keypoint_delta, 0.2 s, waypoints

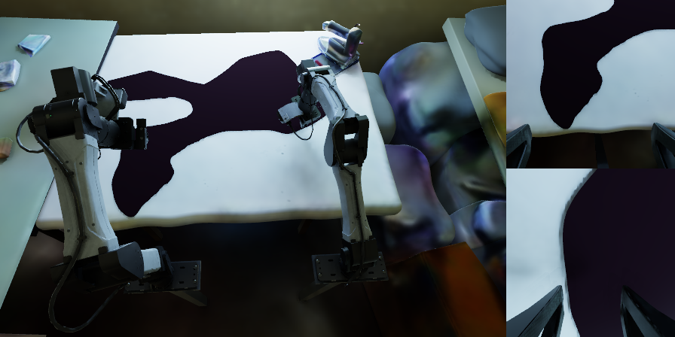R 184 872 683, -6 99 12, -45 -13 88, 48. L -301 587 404, -1 88 48, 100 0 3, 98. Camera 908, 1 88 48, 100 -1 0

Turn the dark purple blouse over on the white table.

R497501498501500499505504491
